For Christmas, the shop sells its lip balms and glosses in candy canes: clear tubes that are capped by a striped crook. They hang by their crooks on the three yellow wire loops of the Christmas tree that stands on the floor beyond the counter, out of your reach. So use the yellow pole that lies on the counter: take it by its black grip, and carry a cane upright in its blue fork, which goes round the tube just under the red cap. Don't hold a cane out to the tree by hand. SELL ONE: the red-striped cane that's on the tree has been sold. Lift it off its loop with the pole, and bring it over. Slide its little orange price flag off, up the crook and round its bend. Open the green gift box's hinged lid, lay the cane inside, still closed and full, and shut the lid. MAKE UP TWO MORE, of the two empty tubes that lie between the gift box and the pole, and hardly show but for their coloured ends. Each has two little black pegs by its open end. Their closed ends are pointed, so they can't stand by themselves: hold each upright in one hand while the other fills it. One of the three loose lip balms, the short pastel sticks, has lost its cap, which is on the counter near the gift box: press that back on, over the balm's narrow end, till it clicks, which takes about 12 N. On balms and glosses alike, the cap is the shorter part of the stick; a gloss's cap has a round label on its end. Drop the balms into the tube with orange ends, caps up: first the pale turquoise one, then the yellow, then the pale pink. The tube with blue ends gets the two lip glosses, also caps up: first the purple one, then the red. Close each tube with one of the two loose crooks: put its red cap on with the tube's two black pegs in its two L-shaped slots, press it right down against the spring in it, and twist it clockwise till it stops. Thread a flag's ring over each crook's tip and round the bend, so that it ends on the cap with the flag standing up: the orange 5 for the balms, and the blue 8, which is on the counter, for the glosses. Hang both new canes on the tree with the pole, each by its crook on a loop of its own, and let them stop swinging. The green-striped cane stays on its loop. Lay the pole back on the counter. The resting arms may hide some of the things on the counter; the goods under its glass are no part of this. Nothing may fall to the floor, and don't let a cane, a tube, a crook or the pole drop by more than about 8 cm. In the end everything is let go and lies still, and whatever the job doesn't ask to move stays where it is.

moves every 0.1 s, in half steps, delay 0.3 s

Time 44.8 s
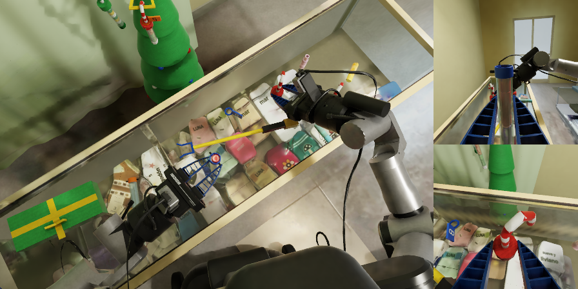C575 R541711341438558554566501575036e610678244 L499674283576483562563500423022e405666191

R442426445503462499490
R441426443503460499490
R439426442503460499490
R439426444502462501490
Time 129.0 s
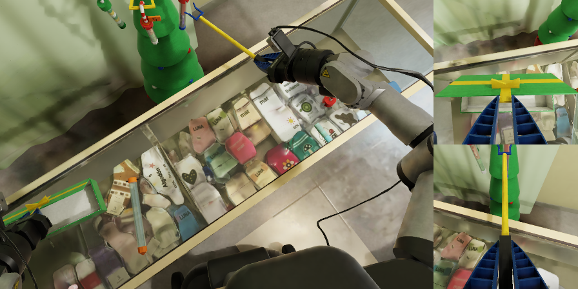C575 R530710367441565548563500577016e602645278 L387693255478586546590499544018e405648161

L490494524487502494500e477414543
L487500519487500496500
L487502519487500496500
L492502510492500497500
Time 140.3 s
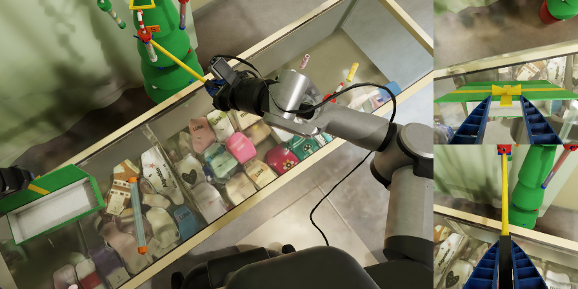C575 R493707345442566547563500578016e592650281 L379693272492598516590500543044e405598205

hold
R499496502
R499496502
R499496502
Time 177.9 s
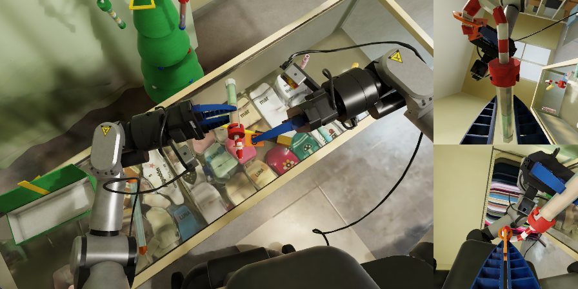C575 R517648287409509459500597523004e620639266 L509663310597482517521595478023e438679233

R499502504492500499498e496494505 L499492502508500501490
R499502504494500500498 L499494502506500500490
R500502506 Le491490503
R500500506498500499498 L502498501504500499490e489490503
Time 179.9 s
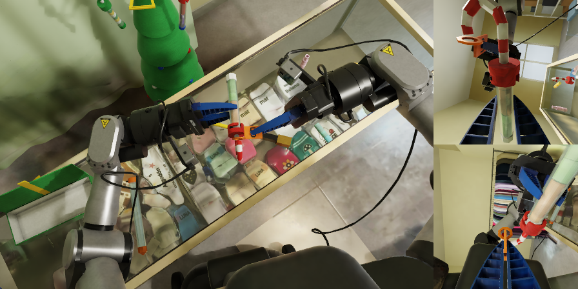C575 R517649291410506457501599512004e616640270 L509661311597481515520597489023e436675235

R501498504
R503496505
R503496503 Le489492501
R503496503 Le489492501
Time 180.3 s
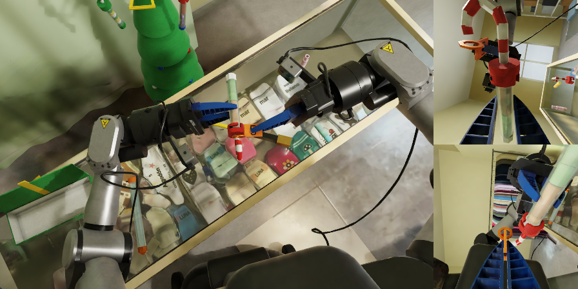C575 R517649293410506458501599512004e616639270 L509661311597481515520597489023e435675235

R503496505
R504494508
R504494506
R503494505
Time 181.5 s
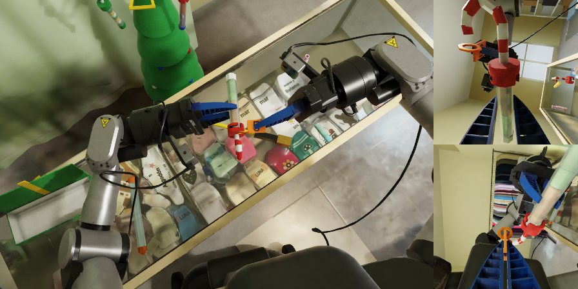C575 R518648294410506458501599513004e616638270 L509661311597481515520597489023e434674235

hold
R504504499506502502498e506504496
R520514498524504504498e519508481
R539526496543504504498e535512465
R553530499556506502498e542510455
R556532502561506499498e544506449
R551528504554506495498e538502454
R535518503534504494498e525500470
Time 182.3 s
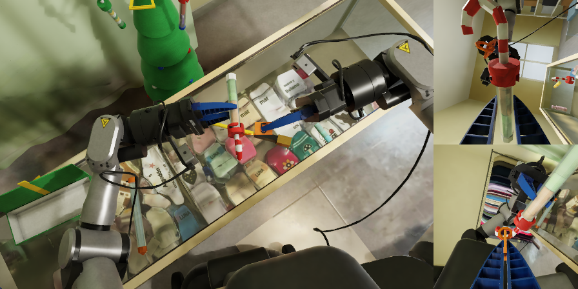C575 R525653294408516464500591541004e621639265 L509661311597481515520597489023e434674235

R515506501513500498498e508500488
hold
hold
hold
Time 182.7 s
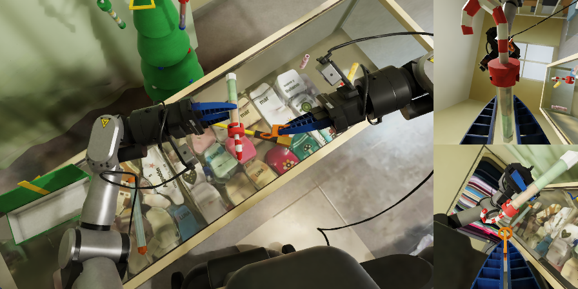C575 R532657295408527472503577564004e626639259 L509661311597481515520597489023e434674235

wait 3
R498512499e501506496
R492542497504502499498e501520492
R485584493509504497498e501540484
R478616484516504497498e501558473
R473636474520504498498e500570462
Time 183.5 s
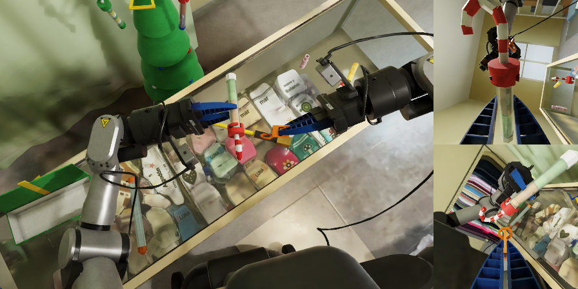C575 R532661295408529473504575566004e626642258 L509661311597481515520597489023e434674235

R470648463525504500498e499580447
R468648451529506501498e496584429
R468638445533508502498e495580414
R468618443539510502498e492574403
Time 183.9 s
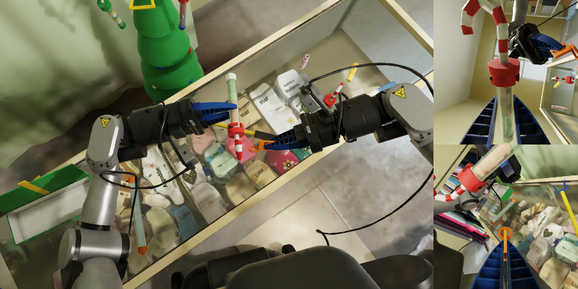C575 R527689291408535481508562578004e626654250 L509661311597481515520597489023e434674235

R469596448542512501498e487564393
R474572458542514501498e483552391
R480550470540516501498e480538394
R488532479536518499498e480526403
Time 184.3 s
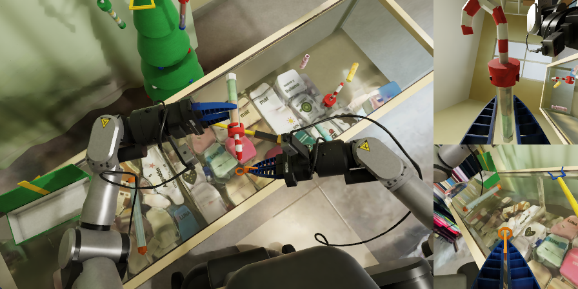C575 R520715281408539498513535593004e624669232 L509661311597481515520597489023e434674235

R494518487530516497498e481516418
R498510493522512497498e485508438
R500502500515508499498e491504463
R502498501506506500498e497500484
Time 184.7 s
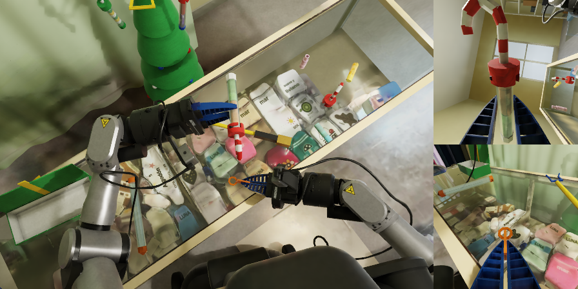C575 R517724277410538519523507597004e620676214 L509661311597481515520597489023e434674235

hold
hold
hold
hold
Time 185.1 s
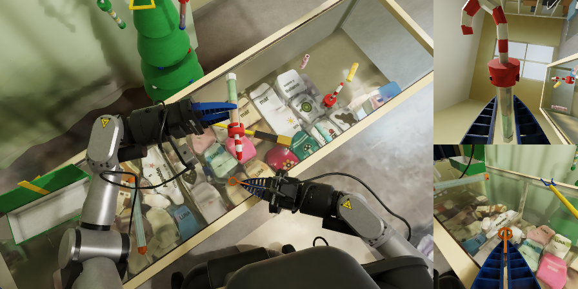C575 R517724277411537525527500596004e619677208 L509661311597481515520597489023e434674235

R502504501
R500506500
R500508500
R500508500
R500506500
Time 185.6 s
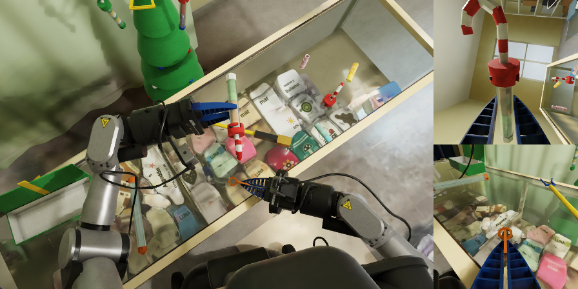C575 R517724277411537525527500596004e618677208 L509661311597481515520597489023e434674235

R498506499
R498506499
R499506502
R500500500
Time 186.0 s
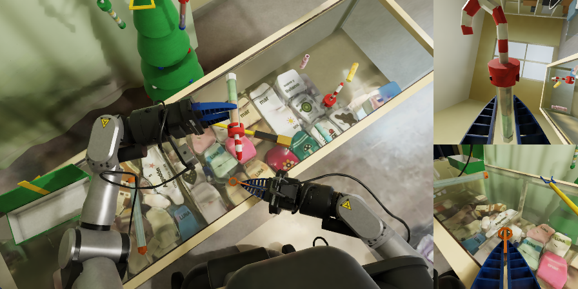C575 R517726277411537526528500596004e618677207 L509661311597481515520597489023e434674235

R500500500
hold
hold
hold
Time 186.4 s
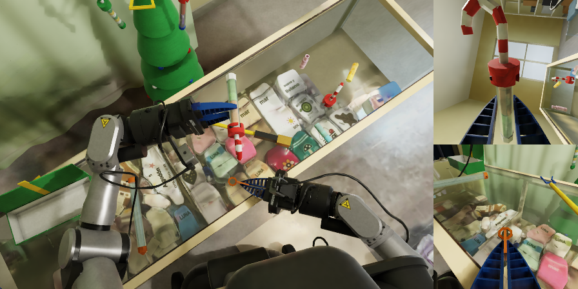C575 R517726277411537526528500596004e618677208 L509661311597481515520597489023e434674235

R500500500500500500528
R500500500500500500528
R500500500500500500519
hold
hold
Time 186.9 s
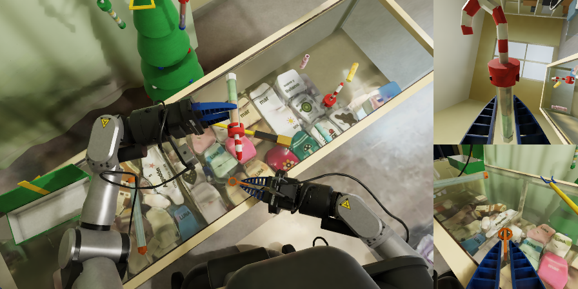C575 R517726277411537526528500596027e618677208 L509661311597481515520597489023e434674235

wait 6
L466474493
L432450488
L415440489
L418442488
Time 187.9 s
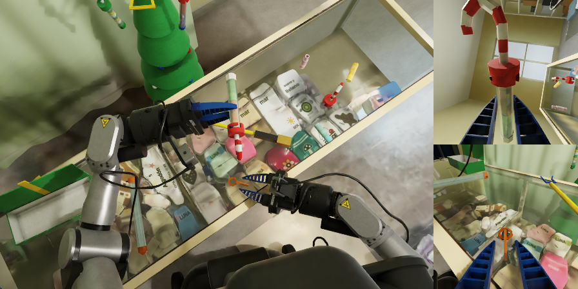C575 R517726277411537526528500596030e618677208 L507659310597481514520597488023e432673235

L452464493
L485488499
hold
hold
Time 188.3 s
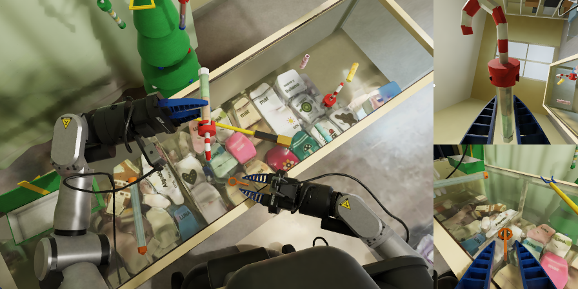C575 R517726277411537526528500596030e618677208 L492648308597481515520597489023e425669233

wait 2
L494504498e497500497
L475510494492496504490e487502483
L444522490485492508490e472504463
L415532482482486511490e459504446
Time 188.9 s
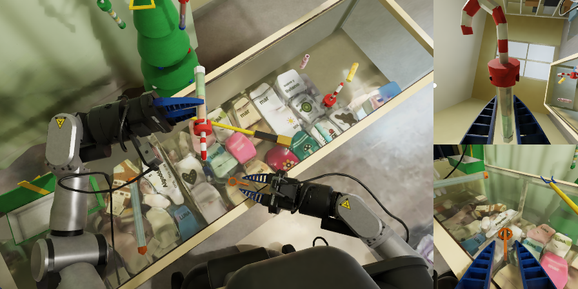C575 R517726277411537526528500596030e618677208 L492648308597481515520597489023e423668231

L398542470474484515490e450502429
L385548458468480519490e444496416
L378552449465478524490e443486405
L376554436459476529490e445474400
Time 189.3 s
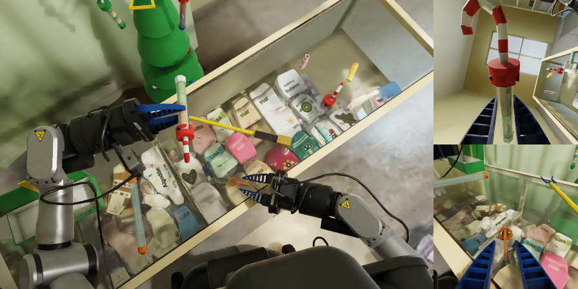C575 R517726277411537526528500596030e618677208 L477654304597492524515596475023e416668222

L381554427456474532490e450464395
L387552421455474536490e456452397
L397548415454474537490e462440403
L410540415453474539490e470430412
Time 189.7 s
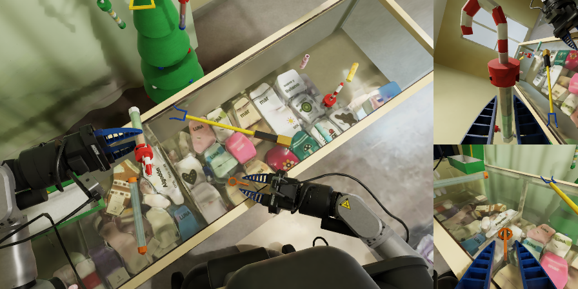C575 R517726277411537526528500596030e618677208 L452665292590520539503586448023e406663203

L421534419453474539490e478426427
L432528425458478539490e485426442
L444524433463480536490e489428456
L458518444468484532490e494436466
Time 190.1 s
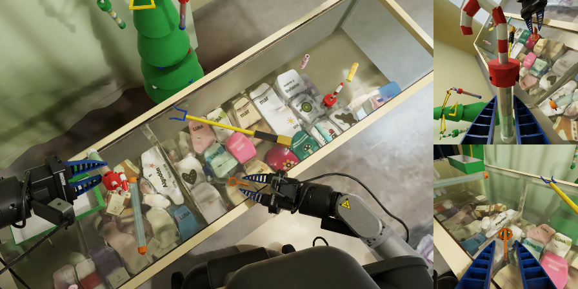C575 R517726277411537526528500596030e618677208 L432674275571557541496562421023e399650186

L469512454474488527490e496446480
L477508467480492521490e498460487
L487504481489496513490e500476494
L494502492496498505490e499490496
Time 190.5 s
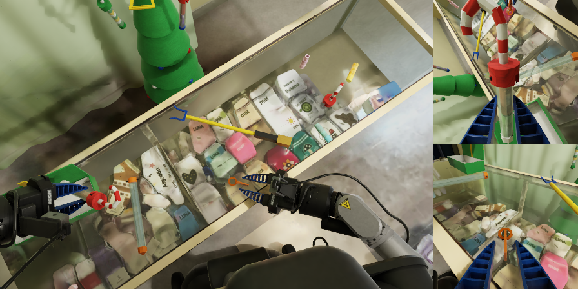C575 R517726277411537526528500596030e618677208 L423678263550580532496540408023e397638178

hold
hold
hold
hold
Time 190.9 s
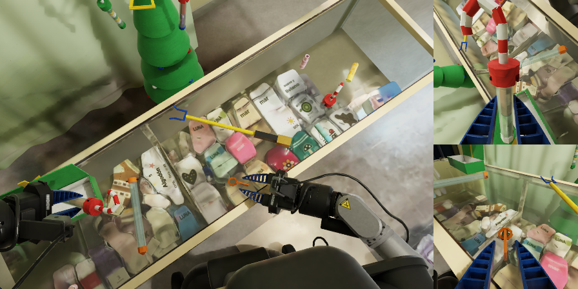C575 R517726277411537526528500596030e618677208 L421679261545584529496535406023e397634177

L496506499499498504490e501500498
L480524496495492509490e501504496
L459544491491482516490e503508492
L442560485487474521490e504512487
L428566481485468527490e505514485
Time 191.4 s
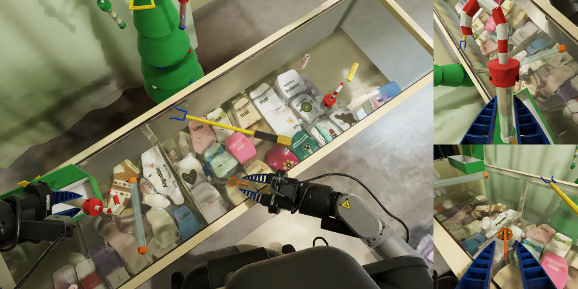C575 R517726277411537526528500596030e618677208 L419680261541586529497534406023e397634176

L422564476486466529490e506516483
L418558473490466530490e507516479
L418548473494466532490e508514477
L426536475497468528490e507512479
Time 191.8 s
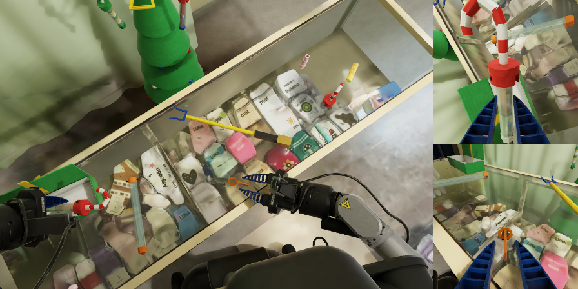C575 R517726277411537526528500596030e618677208 L403693257517595527514525404023e398636173

L439526480500474525490e506510483
L453516484500482519490e504508487
L474508489501490511490e503506492
L491504495501496504490e501504496
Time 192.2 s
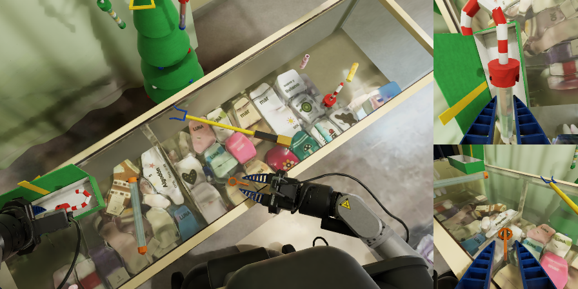C575 R517726277411537526528500596030e618677208 L387701252490596526530528409023e399639170

hold
hold
hold
hold
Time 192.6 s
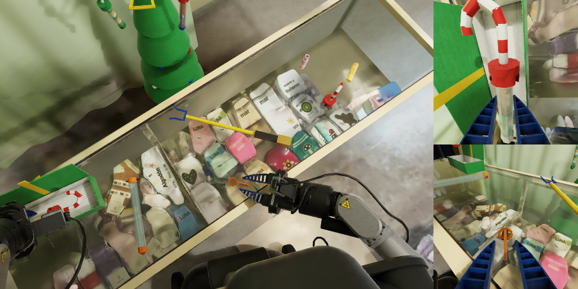C575 R517726277411537526528500596030e618677208 L384702251484595525533529410023e400640169

L498508506e499502504
L493530515501498498490e498508514
L484556524e495516522
L480574527e495522528
L482578523e496522530
L485568518e498518527
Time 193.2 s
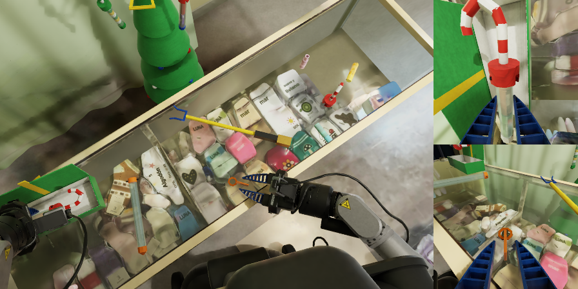C575 R517726277411537526528500596030e618677208 L382708254484595526534530411023e399642171

L490544511497500501490e498510518
L494518504e499504508
hold
hold
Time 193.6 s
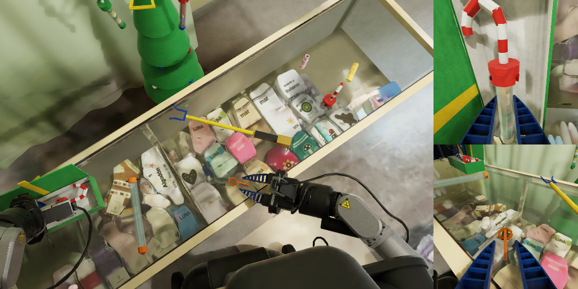C575 R517726277411537526528500596030e618677208 L379722258484596525534529410023e399645175

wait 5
L500502500
L500504500
L500506500
L500506500
L501506498
